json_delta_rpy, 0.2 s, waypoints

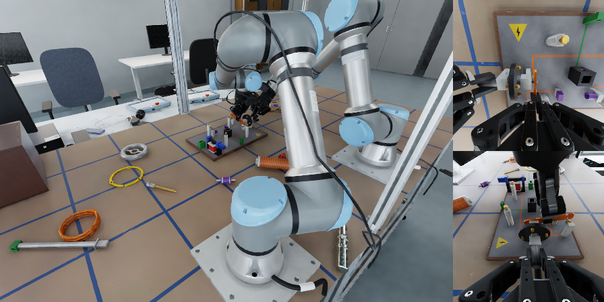R 570 -189 66, -2 71 -71, 100 2 0, 19. L 600 -101 74, 19 0 -98, -3 100 0, 4. Camera -235 641 579, 66 -52 -54, -63 -78 -1

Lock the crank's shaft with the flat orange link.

{"right": {"position": {"x": 0.0, "y": -0.1, "z": 0.3}, "grip": 0.00}, "left": {"position": {"x": -0.1, "y": -3.2, "z": 0.0}, "grip": 0.00}}
